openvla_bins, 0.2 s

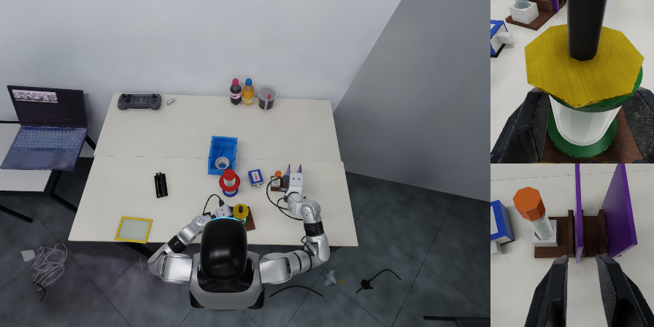R 185 97 1097, 3 -27 96, 100 8 -1, 23. L -25 211 1099, 86 -11 49, 36 82 -45, 52. Camera 1129, 2 -48 -88

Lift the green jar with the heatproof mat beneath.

128 129 126 128 128 128 72 128 128 128 128 128 128 34
